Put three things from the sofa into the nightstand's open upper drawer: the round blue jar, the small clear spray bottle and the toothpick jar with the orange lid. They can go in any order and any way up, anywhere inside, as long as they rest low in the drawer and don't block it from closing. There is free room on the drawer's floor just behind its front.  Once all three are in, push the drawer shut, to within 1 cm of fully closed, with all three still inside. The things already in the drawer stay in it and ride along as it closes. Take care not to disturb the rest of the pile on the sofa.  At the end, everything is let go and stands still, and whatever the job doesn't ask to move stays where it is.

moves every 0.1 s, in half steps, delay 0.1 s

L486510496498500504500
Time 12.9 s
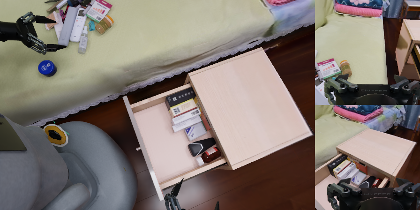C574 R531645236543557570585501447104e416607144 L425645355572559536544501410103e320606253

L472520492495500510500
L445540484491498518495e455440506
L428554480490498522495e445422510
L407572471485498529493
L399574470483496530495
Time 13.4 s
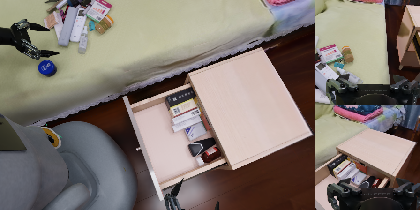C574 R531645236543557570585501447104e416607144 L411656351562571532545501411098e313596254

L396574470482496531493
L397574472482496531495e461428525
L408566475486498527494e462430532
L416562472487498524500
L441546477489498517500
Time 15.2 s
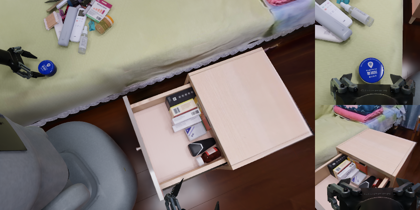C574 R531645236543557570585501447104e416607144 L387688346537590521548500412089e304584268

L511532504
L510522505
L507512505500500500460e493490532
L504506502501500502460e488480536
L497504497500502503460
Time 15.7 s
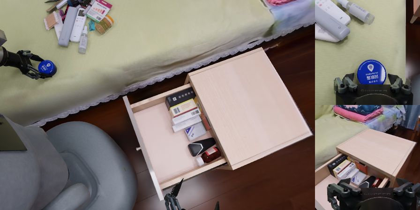C574 R531645236543557570585501447104e416607144 L389693347538590521549500413072e303586274

L498504494498500501460
L498504494497500500460
L498504494498500501460
L498504494
L498504494
L498504494
L499504496
L499504496
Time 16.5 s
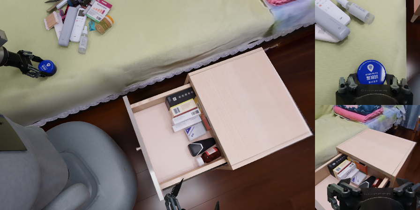C574 R531645236543557570585501447104e416607144 L389693347537591521548501412064e303584276

L497502497
L498486494
L499468493
L512428498500502497490e484448509
L523400499e483434514
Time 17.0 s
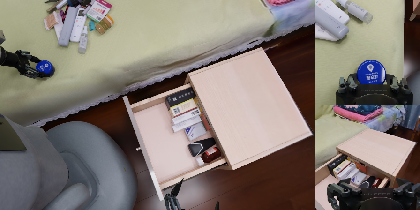C574 R531645236543557570585501447104e416607144 L389689345536591519548499412064e302580278

L549392503503506500490
L578394499503506500490
L611418501504508499490e507420675
L624450495503510500490e533458694
L634476494503510500490
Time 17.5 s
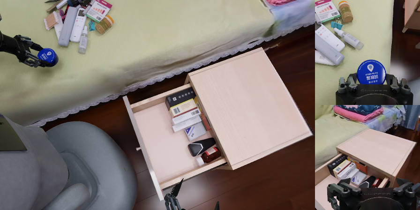C574 R531645236543557570585501447104e416607144 L406668345537591519547499412064e302563302

L639488497502508499490
L641492490502506499490e645464724
L637492492504506499490e707402729
L627498477504508502490
L625500468501508502490
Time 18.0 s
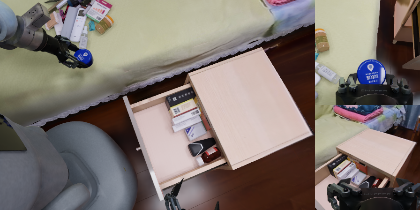C574 R531645236543557570585501447104e416607144 L442666341537591517544499410064e340554354

L624500455501508502490
L628496450502506499490
L623496432500506497490
L620496428
L612496416500504497490
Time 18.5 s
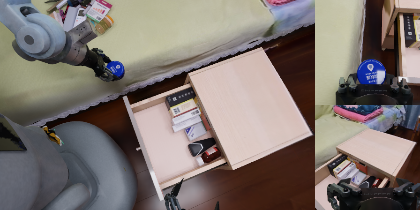C574 R531645236543557570585501447104e416607144 L468666329537592516540500408064e386547369

L608494411500504497490
L600498402500506497490
L598500399
L589522401499504498490
L586542406e605570445
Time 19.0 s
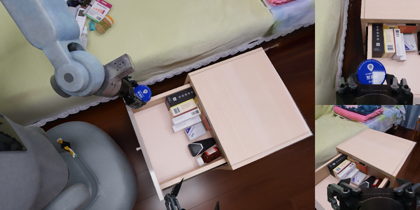C574 R531645236543557570585501447104e416607144 L492667305537592515536501407064e422555362

L566580429e583586446
L552604443
L525620471
L511622488
L500600503
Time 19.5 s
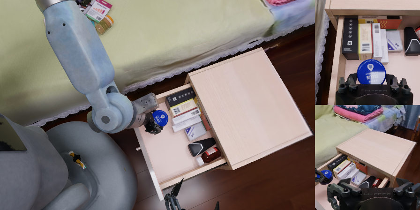C574 R531645236543557570585501447104e416607144 L505693291538591514535500406064e440574349

L500576503
L504546502
L503530500
L506518500e512498490
L504514499e514496488
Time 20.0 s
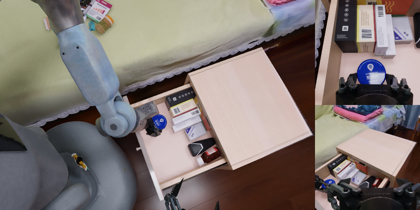C574 R531645236543557570585501447104e416607144 L504705291538592514535500407064e441583345

L506506500502500499514
L505502503500500500514
L504502502499500498512
hold
hold
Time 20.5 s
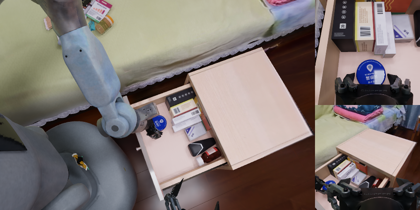C574 R531645236543557570585501447104e416607144 L504706291538592514535500406077e443582344

hold
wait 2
L502480499
L502462499
L504424499
L504400499
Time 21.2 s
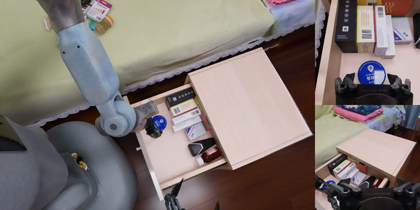C574 R531645236543557570585501447104e416607144 L504700291537592514536500407077e441577347

L503376503500494497500
L496368511502488496500
L479380537502486496500
L464396559502486496500
L444438589502486496500e409458559
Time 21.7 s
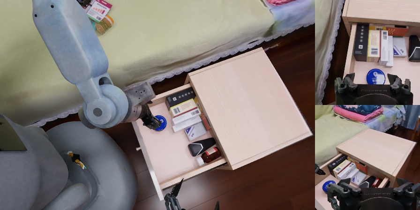C574 R531645236543557570585501447104e416607144 L499672300537591520545501411077e433563355

L436466598502486496500e393474559
L424494606500484500496
L426502605502486499500
L426504610502484499495
L423506607502484499500
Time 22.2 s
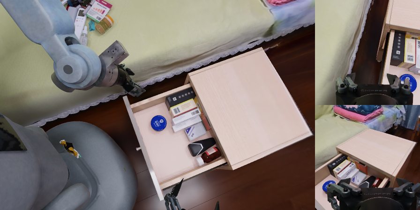C574 R531645236543557570585501447104e416607144 L485669323537589525556500417074e409556366

L426504610503484497500
L424506609503484500500
L426506610502484499500
L430504612502484499500e379496493
L425506616503482500494
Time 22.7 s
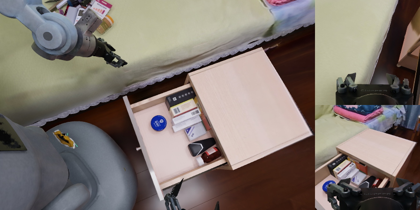C574 R531645236543557570585501447104e416607144 L467670351535588531566500425072e379552369

L429504615503482497494
L429504615503482497493
L426506617503482497500
L436504607503484497500
L441504594502486499500
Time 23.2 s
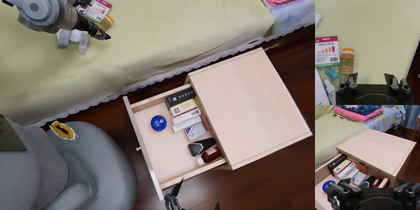C574 R531645236543557570585501447104e416607144 L447672381532587538577500436063e354552364

L462500566502490499500
L472500547503492500500
L488500520
L496498508
hold
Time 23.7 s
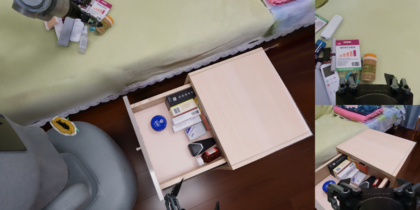C574 R531645236543557570585501447104e416607144 L442672390530587540580500440063e348553362

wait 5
L505514503512504514500
L512526508523506530500
L519536504529510541494
L518540509533512543494
L516548516520508527500
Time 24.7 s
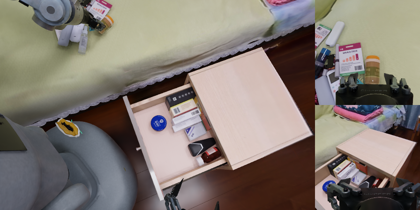C574 R531645236543557570585501447104e416607144 L444677393513583554575527440060e367553368

L510556521506504510500
L500542528
L502530521
L503520516
L503516510
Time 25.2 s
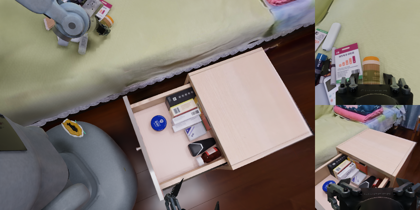C574 R531645236543557570585501447104e416607144 L445686397508581559571537440058e382557370

L504510507500500500460
L504506502500500500460
L504504499500500500460
L503504497500500500460
L503504497499500498460
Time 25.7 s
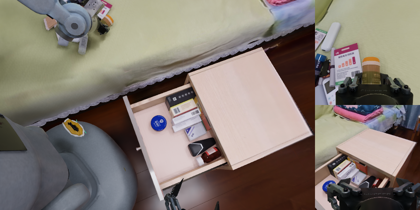C574 R531645236543557570585501447104e416607144 L446688399507580559571538440041e383558370

L503504497499500498460
L503504497
L502504499
L500504497
L502504496
L502484496497506500490
L503466495497512500490
L510430484496520498490
L518408469493526501490
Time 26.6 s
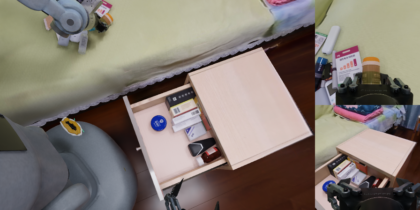C574 R531645236543557570585501447104e416607144 L446681398512582557565537434041e378554370

L536408438492532499490
L553418411490536498490
L556454384489538499490
L563478379490538498490
L563496370490540501490
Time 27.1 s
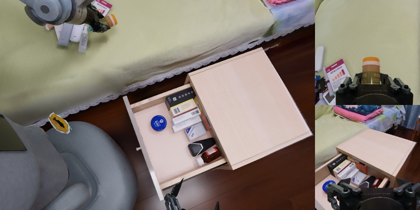C574 R531645236543557570585501447104e416607144 L455666379525585546545532416041e370545368

L563498370490540501490
L565498369488538502490e552508506
L562500372488538502490e558510506
L566498371489538499490
L562500372489538499490
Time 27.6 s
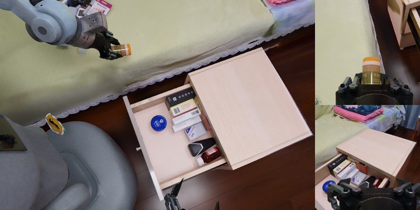C574 R531645236543557570585501447104e416607144 L472666345537589526511523403041e386545369

L563500370490538501490
L563500373490538501490
L563498373489538499490
L563498379490538501490
L563498376490538501490
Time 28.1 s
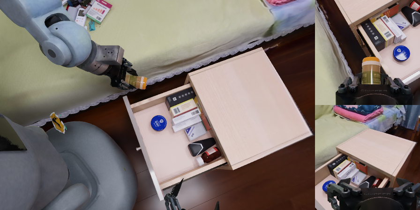C574 R531645236543557570585501447104e416607144 L485666316541591506481515403041e405545367

L567498378492538499490
L564500378490538501490e603490457
L564498378490536501490e602486450
L568496385492536499490
L566498384490536498490
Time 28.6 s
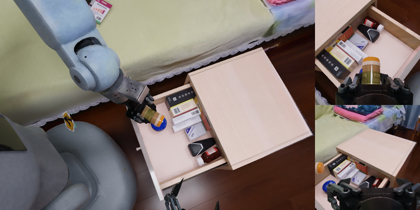C574 R531645236543557570585501447104e416607144 L499666285538591484450506414041e429545357

L565516382490536498490
L561532383490536501490
L552566404493524501490
L548590423497514500490
L524618451498506501490e535614460
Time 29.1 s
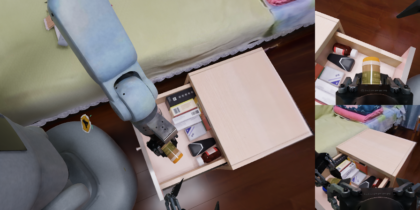C574 R531645236543557570585501447104e416607144 L513674258532589468428501431041e447554344

L514626473e509628474
L501610489
L498586491
L500556497
L499536496
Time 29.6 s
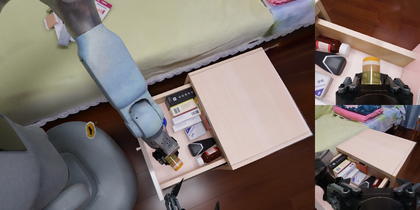C574 R531645236543557570585501447104e416607144 L516700254531589467427501432041e451577337

L500522494
L502516493
L502508493497500500514
L502504493497500500513
L500500494500500500512
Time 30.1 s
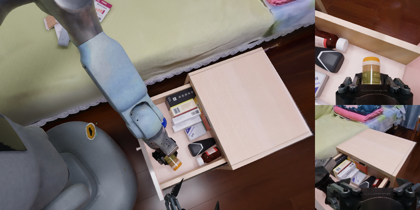C574 R531645236543557570585501447104e416607144 L516704254531589467427500432049e450582337

hold
L500498494
L501498492
L501498492
L500500494
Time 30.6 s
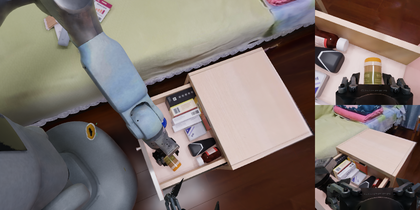C574 R531645236543557570585501447104e416607144 L516704254531589467427500432053e450582337

hold
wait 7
L500482500
L500464500
L501426502
L503402503e502424524
